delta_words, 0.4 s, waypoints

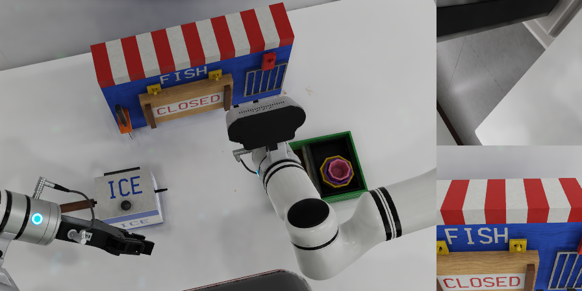R 48 863 357, -19 65 74, 97 -1 25, 26. L -112 829 137, 75 65 -7, -56 70 44, 21. Camera 1032, 0 95 33, 100 0 0

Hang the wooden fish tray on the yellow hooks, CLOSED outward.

R right 37 up 24 near 13 tipaway 0 close 1 L right 0 open 1
